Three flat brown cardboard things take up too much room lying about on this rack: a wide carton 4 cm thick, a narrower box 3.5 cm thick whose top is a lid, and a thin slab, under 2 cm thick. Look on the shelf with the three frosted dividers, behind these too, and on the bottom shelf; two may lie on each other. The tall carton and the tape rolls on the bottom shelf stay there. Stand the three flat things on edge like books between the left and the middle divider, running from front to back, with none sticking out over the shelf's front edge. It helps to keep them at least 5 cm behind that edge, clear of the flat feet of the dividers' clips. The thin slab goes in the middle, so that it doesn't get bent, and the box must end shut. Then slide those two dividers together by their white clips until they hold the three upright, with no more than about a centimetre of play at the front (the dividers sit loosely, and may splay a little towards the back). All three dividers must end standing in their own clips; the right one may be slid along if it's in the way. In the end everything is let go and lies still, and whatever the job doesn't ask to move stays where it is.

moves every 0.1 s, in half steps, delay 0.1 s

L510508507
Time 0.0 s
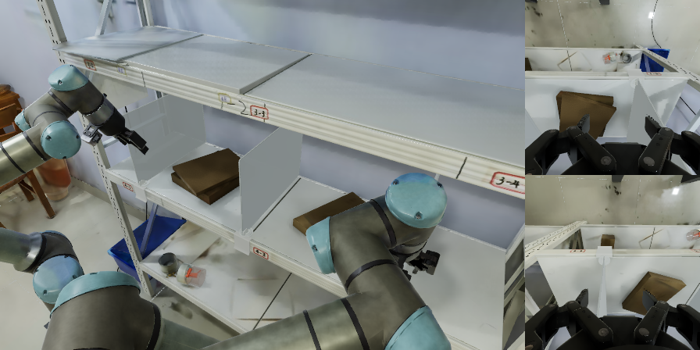C537 R570643364524589539416499554088 L397641474523589540415498553088

L538528524502502499500
L573558548502506499500
L601588563504508499500
L613610566504508499500
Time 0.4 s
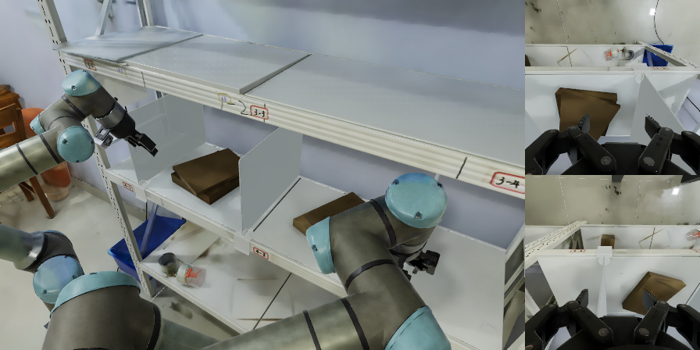C537 R570643364524589539416499554088 L407650481525588541417498555088

L610620558504508499500
L594616547504508499500
L574598533503508500500
L546564518
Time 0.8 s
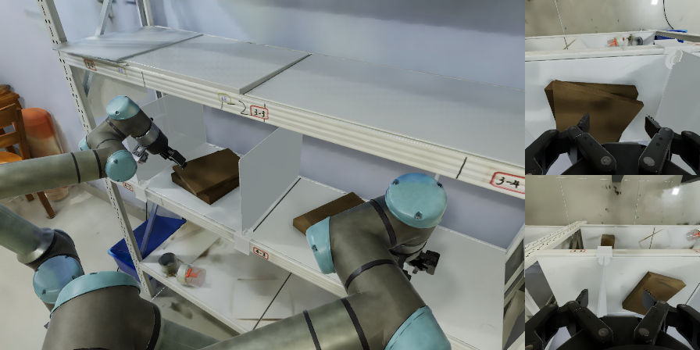C537 R570643364524589539416499554088 L425670490527586542419497559088

L520530507
L506508501
hold
hold
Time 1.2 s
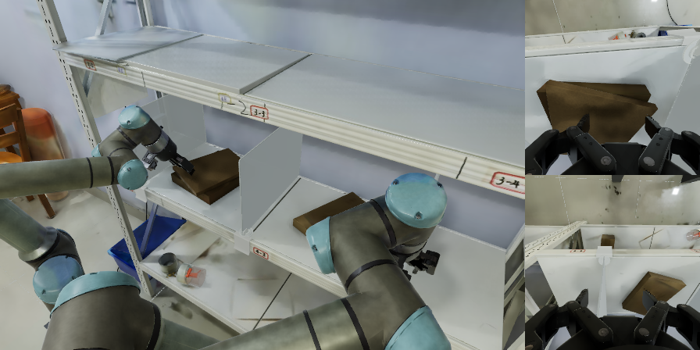C537 R570643364524589539416499554088 L428674491527587542420496560088

hold
L514496509502500499500
L548486539504500495500
L601472580507502492500
L645472620507502490500
L675482644509502488500
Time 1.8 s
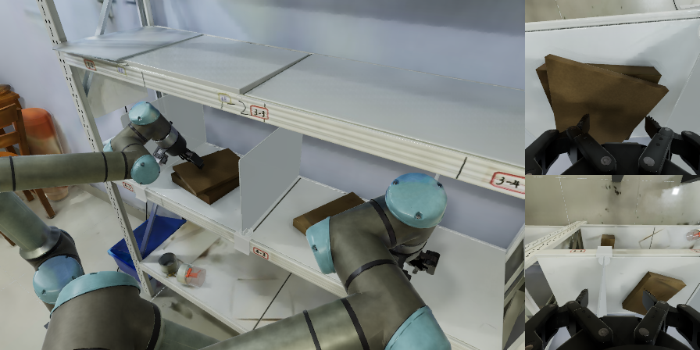C537 R570643364524589539416499554088 L443670503531584544420497560088

L685504657509500488500
L681524655512500489500
L660542641510500490500
L624546612508502491500
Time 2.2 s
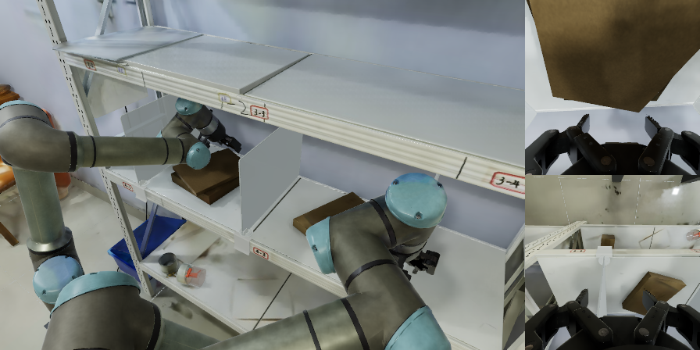C537 R570643364524589539416499554088 L472672527536579549420499560088

L579534574504502495500
L534516532
L507502510
hold
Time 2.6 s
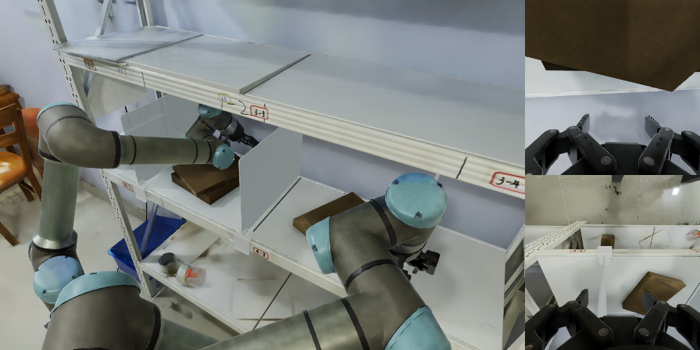C537 R570643364524589539416499554088 L485678540539577551421500561088

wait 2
L500512500
L500524500
L499534498
L500536497
L500528497
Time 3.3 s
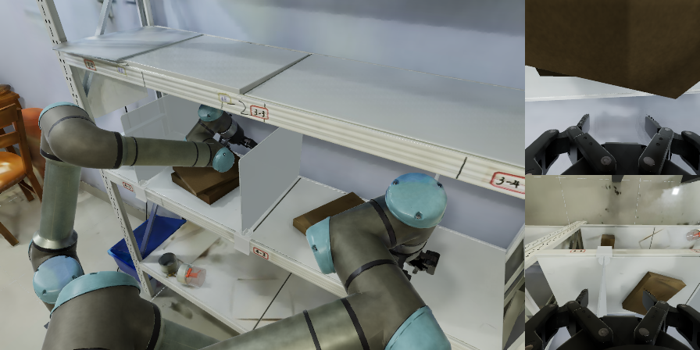C537 R570643364524589539416499554088 L485681540539577551421500561088

L502530499
L502530499
L502536499
L500536497
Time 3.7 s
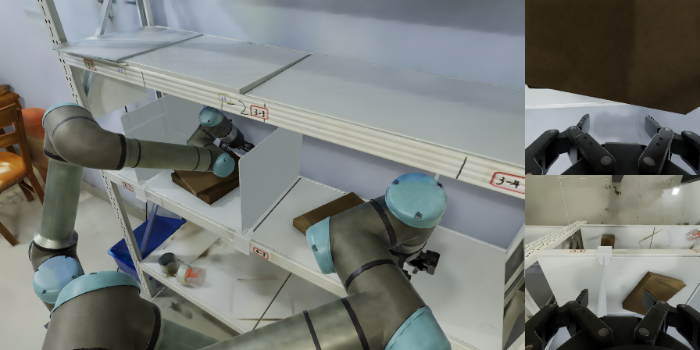C537 R570643364524589539416499554088 L485687539539577551421500561088

L500530497
L492518489
L486506481
L480500473
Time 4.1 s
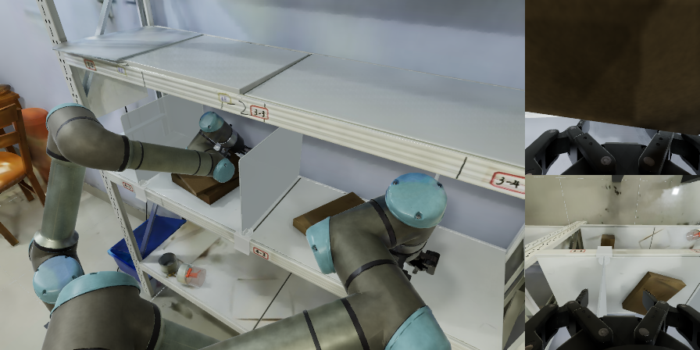C537 R570643364524589539416499554088 L484691538539577550421500561088

L481498474
L480498473
L480500473
L487498479
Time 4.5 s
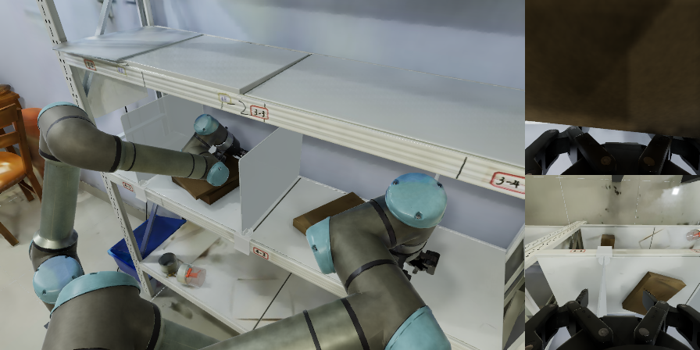C537 R570643364524589539416499554088 L480691533539577550421500561088

L490498480500502500500
L489498478500504500500
L485500469500506500500
L485500469
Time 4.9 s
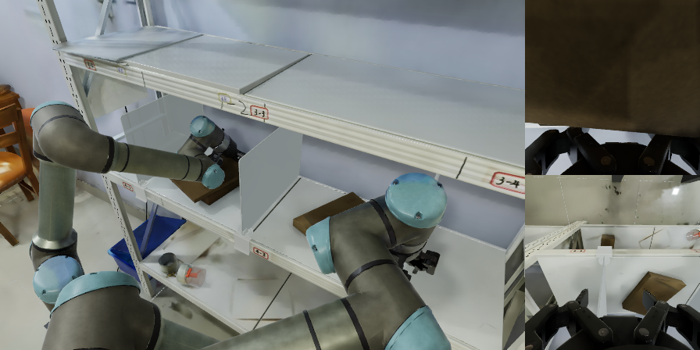C537 R570643364524589539416499554088 L478690529540577550422500563088

L486500468500506500500
L485500469
L488500477500506500500
L486500478
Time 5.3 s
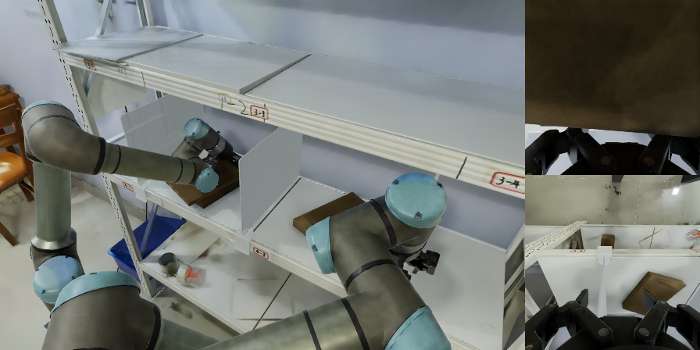C537 R570643364524589539416499554088 L475690524541577549424500565088

L483500477
L478500474
L480500473
L480500473
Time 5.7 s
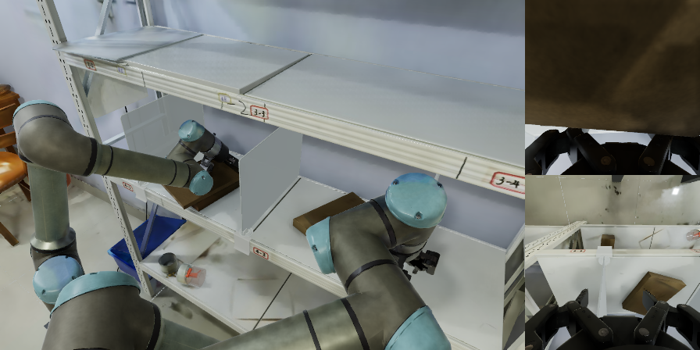C537 R570643364524589539416499554088 L472690520542577548424500565088

L478502474
L484502482
L484502485500498500500
L479500485500494500500
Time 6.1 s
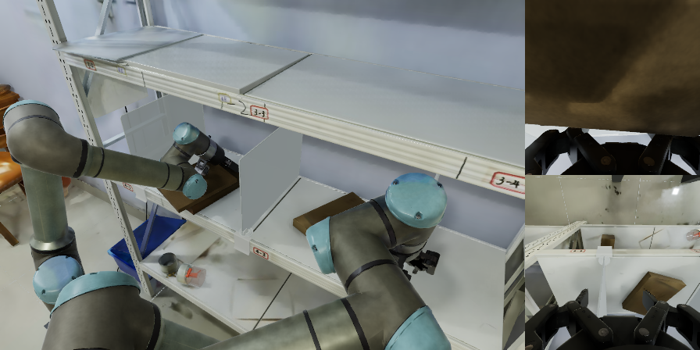C537 R570643364524589539416499554088 L469690517542577548424500565088

L471500481500492500500
L471500481500492500500
L471502481500492500500
L471502481500492500500
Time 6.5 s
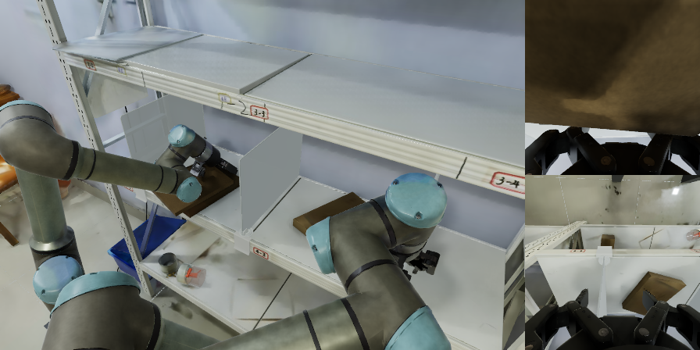C537 R570643364524589539416499554088 L464690513540577550421500561088

L479502485500494500500
L481502487500492500500
L476502488500488500500
L469502485500486500500
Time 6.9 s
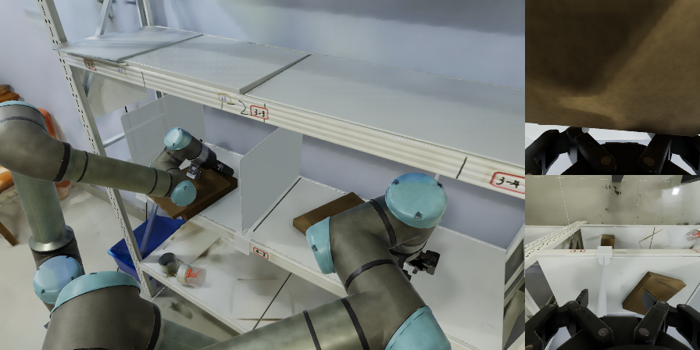C537 R570643364524589539416499554088 L460690511537577553418500557088

L468500484500486500500
L469500485500486500500
L469500485500486500500
L473502487501488502500
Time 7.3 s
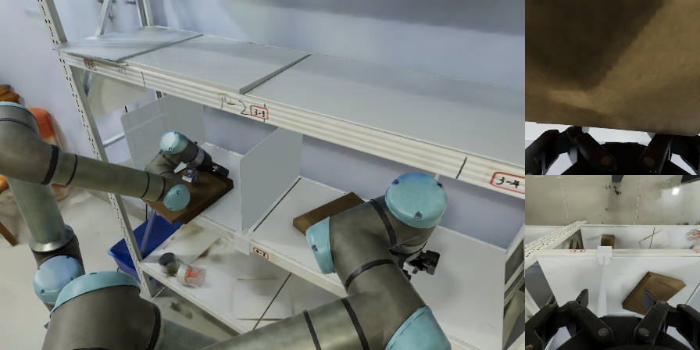C537 R570643364524589539416499554088 L454690509532576556413500549088

L486474491498494501500
L496448498
L502424503
L504424505
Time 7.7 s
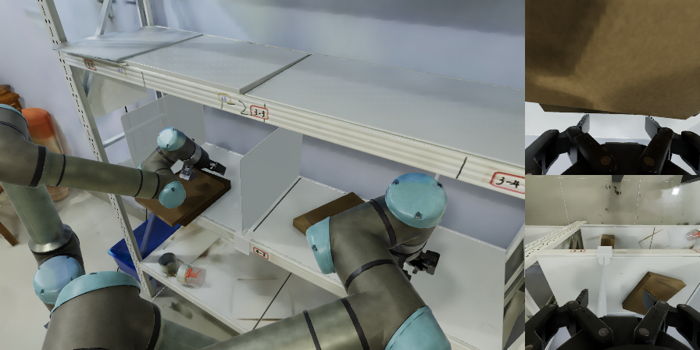C537 R570643364524589539416499554088 L452683508530577556412500547088

L502450503
L501478502
hold
hold
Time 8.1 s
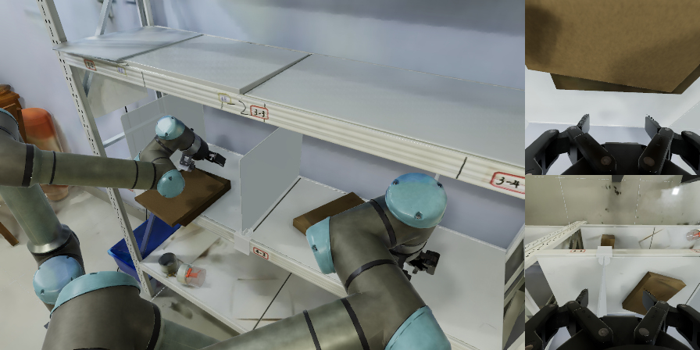C537 R570643364524589539416499554088 L452677508530577556412500547088

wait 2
L502500496
L510500483498500504500
L522500462496500508500
L531500440493502515500
L535496422493502518500
L536494407494504522500
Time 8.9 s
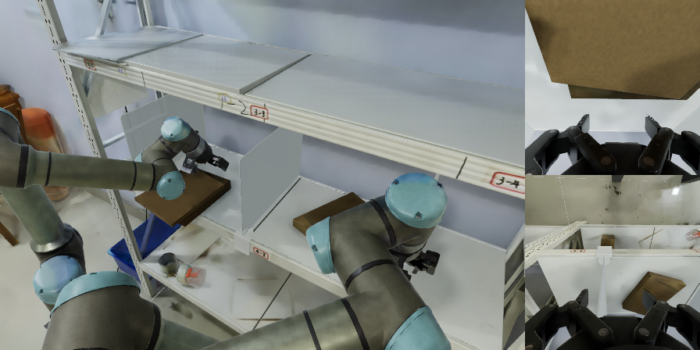C537 R570643364524589539416499554088 L457678499524581553412495548088

L533488396495504524500
L526484389497506527500
L516476387498506528500
L508470385504506529500
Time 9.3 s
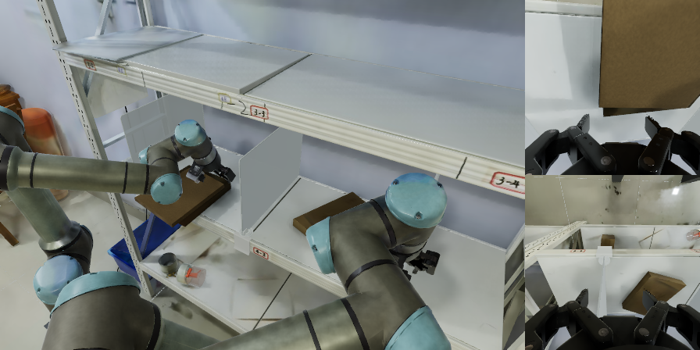C537 R570643364524589539416499554088 L461676479512586550416482551088

L500462391507508527500
L493458399512508526500
L487454411512510523500
L485454422514510522500
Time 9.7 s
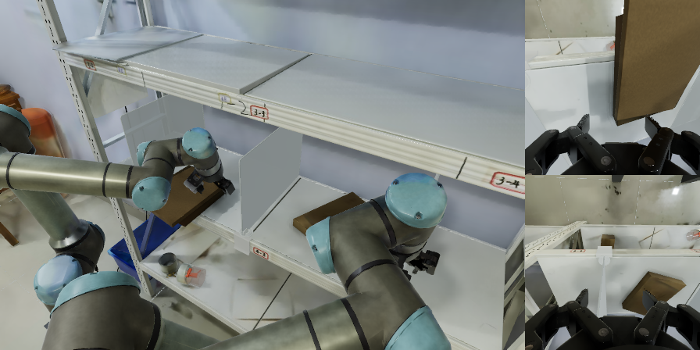C537 R570643364524589539416499554088 L460669461500583555423465553088

L484456437513510518500
L486460451512508513500
L488468464510506510500
L493480478506504505500
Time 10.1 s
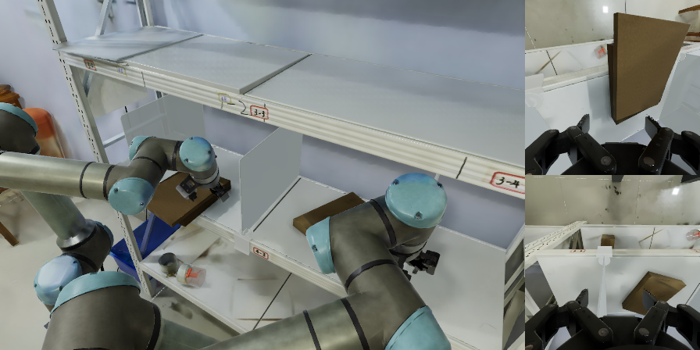C537 R570643364524589539416499554088 L457662451495579561430453554088

L497490490
L500496497
hold
hold
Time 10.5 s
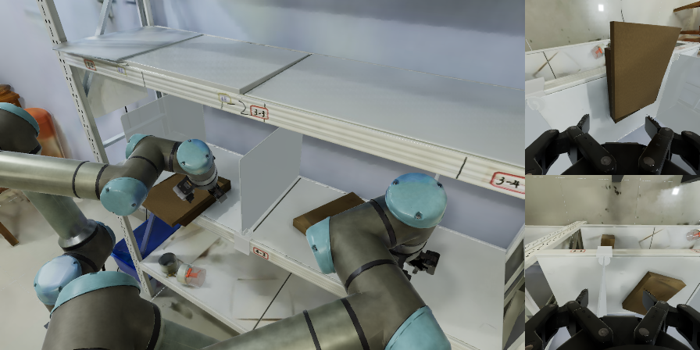C537 R570643364524589539416499554088 L457661449495578562431452554088

hold
L497512492501502504500
L487542472505504516500
L467584445513506535500
L446612426522508551500
L425616421534512560500
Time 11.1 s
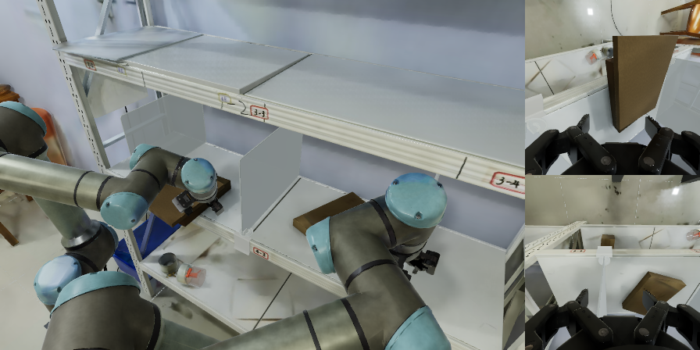C537 R570643364524589539416499554088 L452673441483572568443437552088

L409596430546518563500
L404566444558524562500
L412530461563528555500
L429500475563530545500
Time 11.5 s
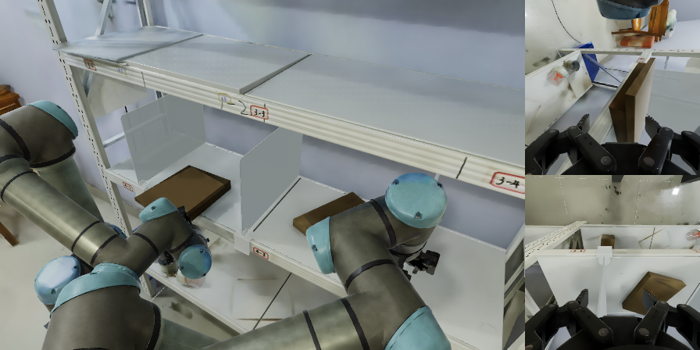C537 R570643364524589539416499554088 L437686431472542586474410535088

L451478484560530535500
L472472488549528526500
L487478492531518515500
L495490496512508506500
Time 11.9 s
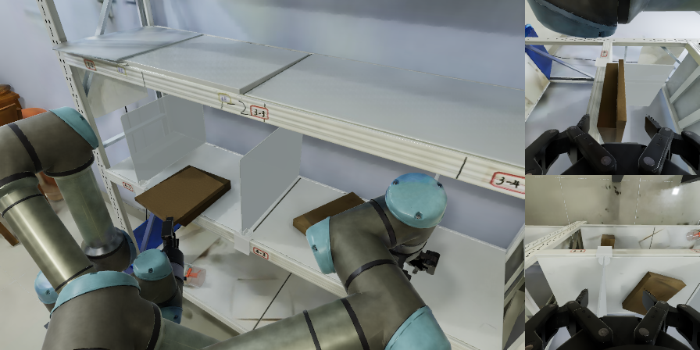C537 R570643364524589539416499554088 L428683428485502599500400502088

hold
hold
hold
hold
L497500512501500502460
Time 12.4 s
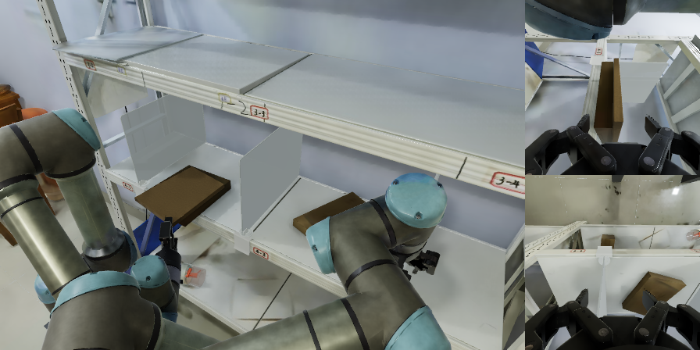C537 R570643364524589539416499554088 L428682428485501599500400501088

L495498524501502502460
L493498535500502500461
L493498535499500498476
L492500533500500500491
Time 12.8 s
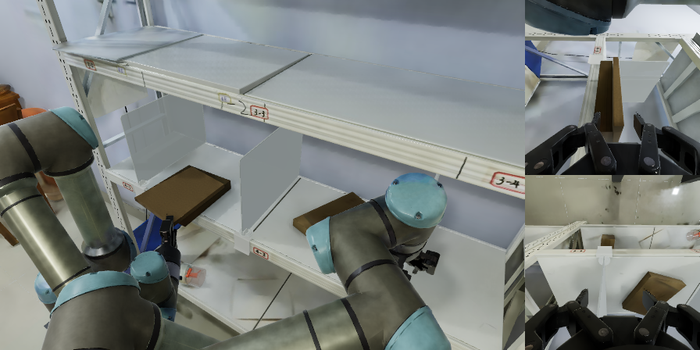C537 R570643364524589539416499554088 L427682433486500599500400500048

L494500532
L494498529
L494498529
L495498521
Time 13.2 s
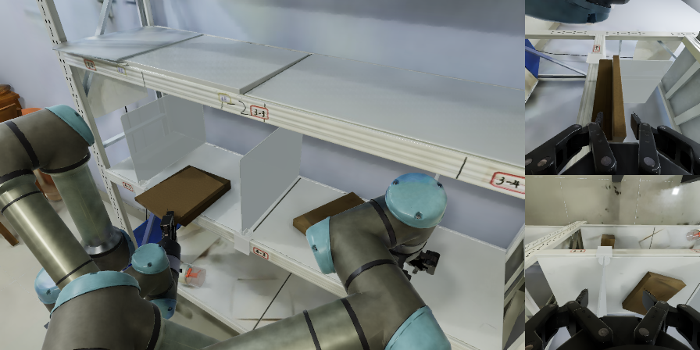C537 R570643364524589539416499554088 L426682438486500599501400500048

L498500511500500500460
L500500503500500500460
L500500500500500500460
L500500500500500500468
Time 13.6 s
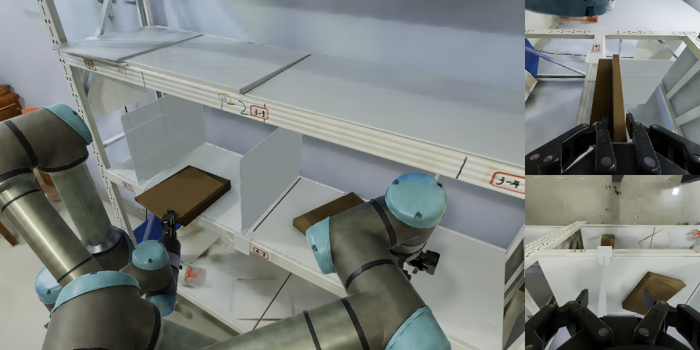C537 R570643364524589539416499554088 L426682439486500599501400500018

L500500500499500498482
L500500500499500498482
L500500500500500500482
hold
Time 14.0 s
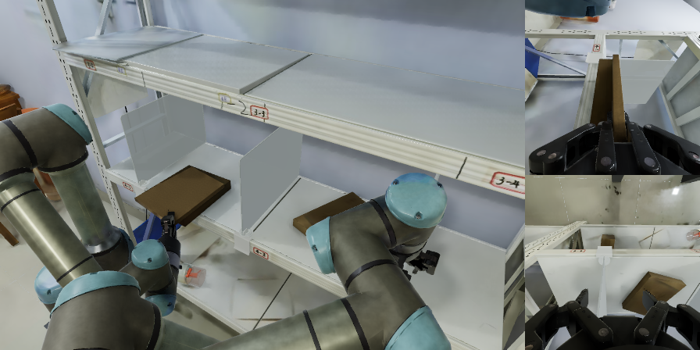C537 R570643364524589539416499554088 L426682439486500599500400500018

hold
hold
hold
L500460500
L500420500
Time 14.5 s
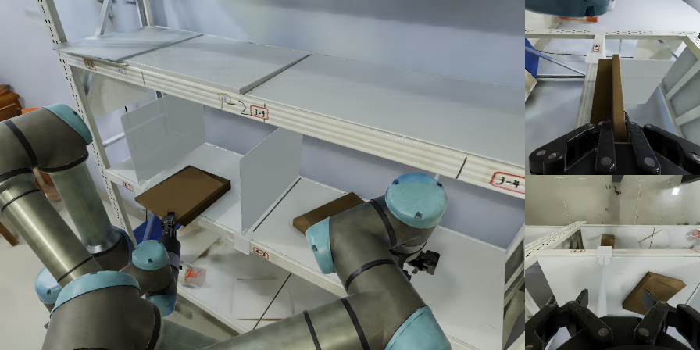C537 R570643364524589539416499554088 L426681439486500599501400500018

L500428500
L500470500
hold
hold
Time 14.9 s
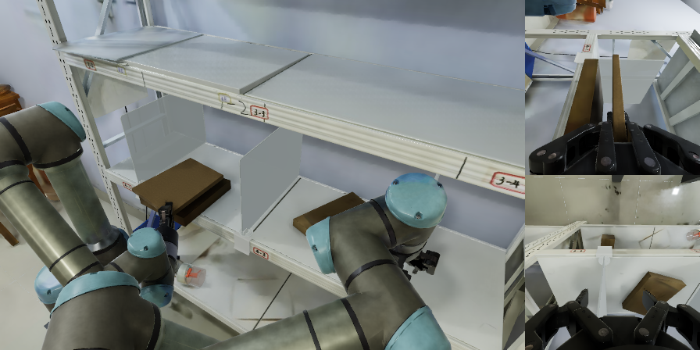C537 R570643364524589539416499554088 L426672439487500599500400500018

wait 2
L511496495494502492490
L543480481478504474490
L586448462458510449490
L618396448442514428490
L623336452436516413490
L604284469437516407490
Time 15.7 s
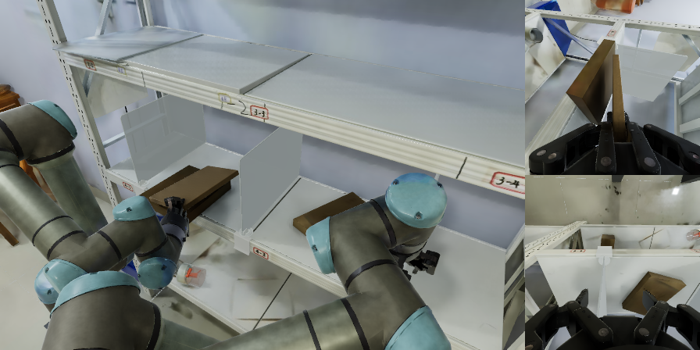C537 R570643364524589539416499554088 L444656431501534594463413532018

L568260492445516411490
L530280510457512425490
L505344516473506450490
L495428511488502477490
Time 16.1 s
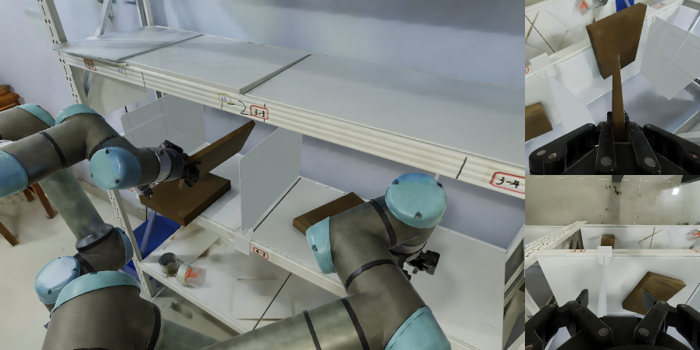C537 R570643364524589539416499554088 L453617431530552580433452557018

L498480504498502494490
hold
hold
hold
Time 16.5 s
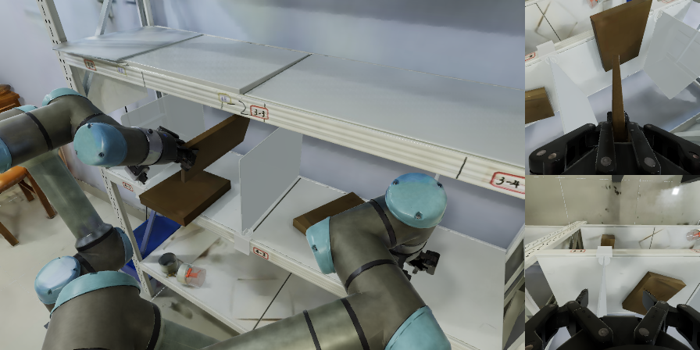C537 R570643364524589539416499554088 L452615432532552579432454557018

hold
L500504500497498500490
L502512503496496501490
L504528509491492502490
L509542516487488502490
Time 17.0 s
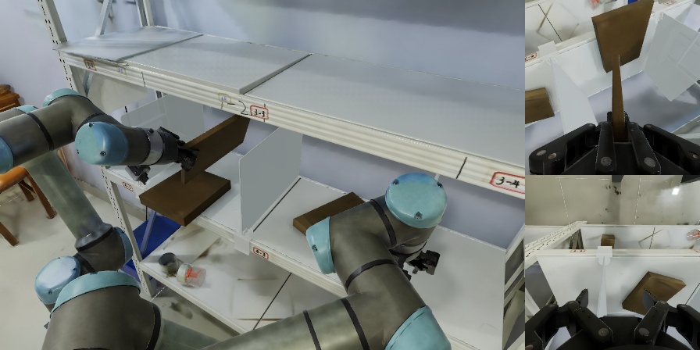C537 R570643364524589539416499554088 L453617432530554578431456557018

L513552521481486501490
L516560525477484499490
L518566531476484498490
L523572538474484495490
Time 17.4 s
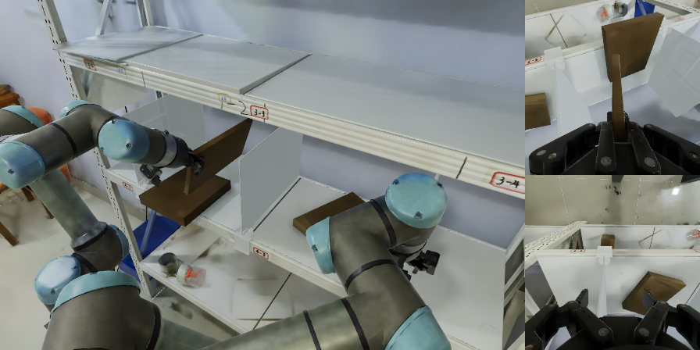C537 R570643364524589539416499554088 L455627436523564573425464556018

L526572545474486492490
L526570553475488489490
L527564560476490488490
L525558564478492487490
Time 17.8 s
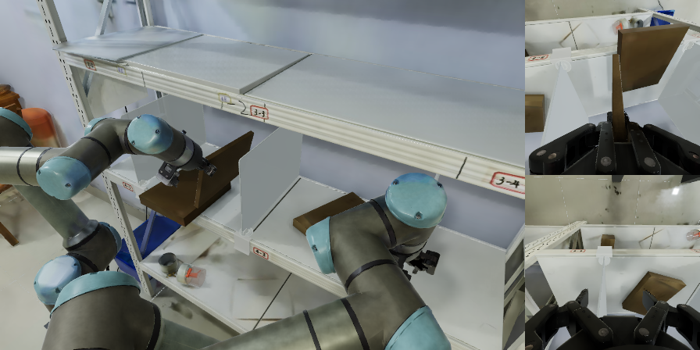C537 R570643364524589539416499554088 L460639445522574563419478554018

L524550567481494484490
L520542567485496483490
L514536567490496483490
L508528561493498483490
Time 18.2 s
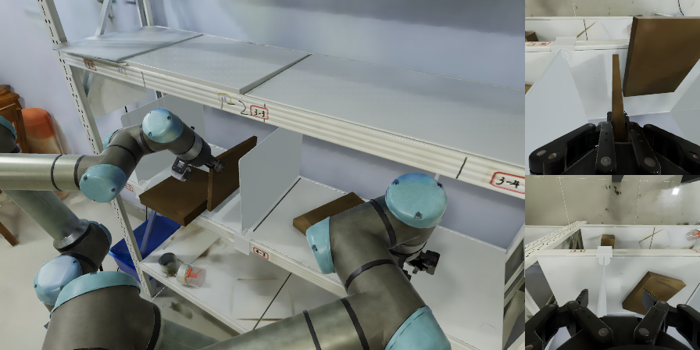C537 R570643364524589539416499554088 L464647458529577556416492553018

L503520552495498486490
L502514540496500491490
L501508524
L501506512
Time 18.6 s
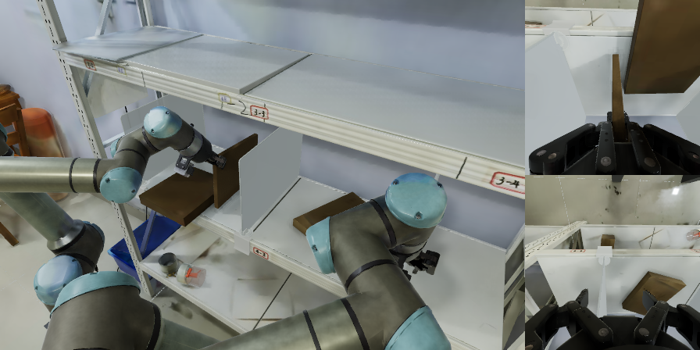C537 R570643364524589539416499554088 L465650465534577554415499553018

hold
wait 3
L500508500
L500516500
L500518500
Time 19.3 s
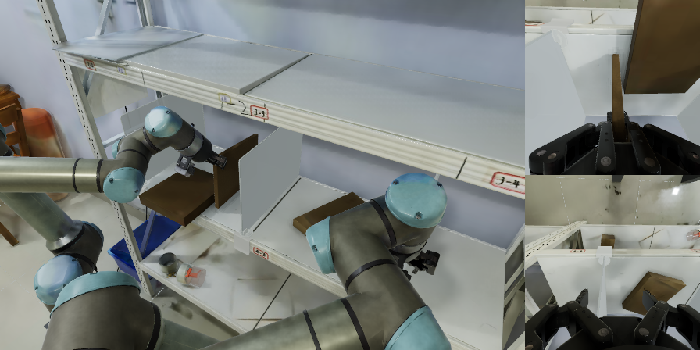C537 R570643364524589539416499554088 L465652466533577554415499553018

L500514500
L500508500
L500508500
L500504500502500499514
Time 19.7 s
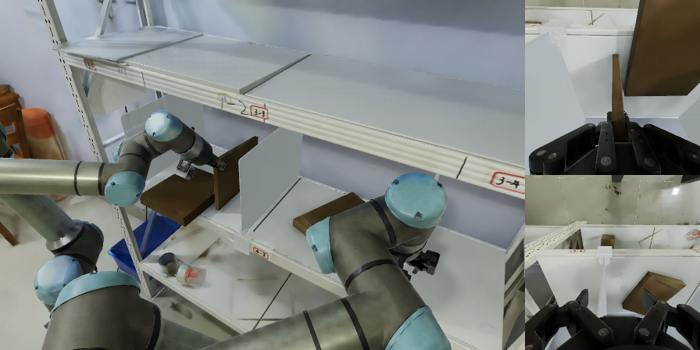C537 R570643364524589539416499554088 L465653466534577554415500553018

L499504498500500500513
L499500498500500500513
L498496497499500498506
L491474484
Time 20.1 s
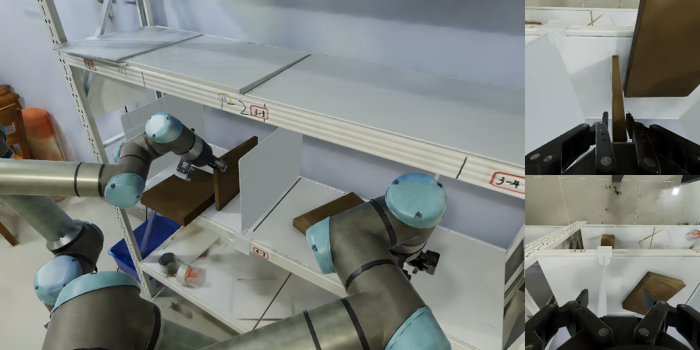C537 R570643364524589539416499554088 L465654465534577554415499553031

L482456471
L472430451
L466418443
L463412440500500500540
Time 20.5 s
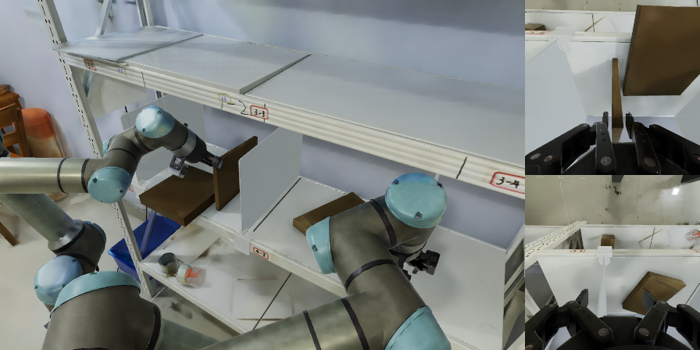C537 R570643364524589539416499554088 L460644458534577554415500553031

L464420444500500500540
L480450465500500500540
L492476486502500499540
L500498500500500500532
